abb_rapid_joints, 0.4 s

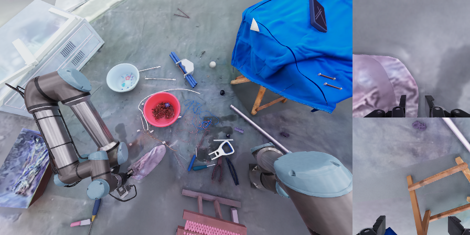R joints 25 -114 103 -91 -63 -64, 380 -741 411, 48 3 -87, -3 100 2, 88. L joints -65 -141 161 -110 -90 -199, -66 339 32, 0 0 -100, -70 71 0, 30. Camera 106 7 870, 28 6 -96, 8 -100 -4
T_ROB_R: MoveAbsJ [24.8,-113.6,103.2,-91.3,-63.2,-63.8], vmax, fine, tool0;
T_ROB_R: g_MoveTo 87.6;
T_ROB_L: MoveAbsJ [-64.5,-141.5,161.2,-109.6,-90.1,-199.1], vmax, fine, tool0;
T_ROB_L: g_MoveTo 30.0;

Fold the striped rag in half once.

T_ROB_L: MoveAbsJ [-64.9,-139.4,162.9,-113.4,-89.9,-199.5], vmax, fine, tool0;
T_ROB_L: g_MoveTo 27.2;
